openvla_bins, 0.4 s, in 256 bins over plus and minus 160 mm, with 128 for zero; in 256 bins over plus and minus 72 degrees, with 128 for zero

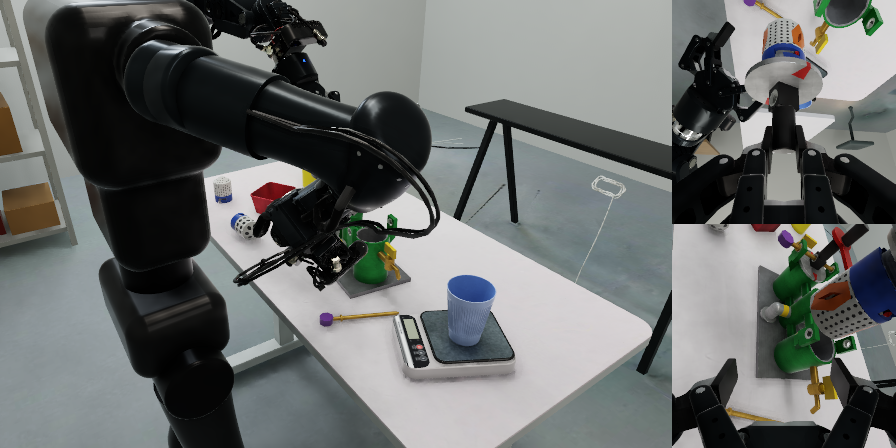R -17 22 957, 11 12 99, 75 -66 -1, 84. L -10 -152 934, 47 88 -6, 71 -33 62, 22. Camera 652, 0 -88 -48

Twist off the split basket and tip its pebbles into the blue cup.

128 96 121 161 125 174 246 129 128 128 128 128 128 0
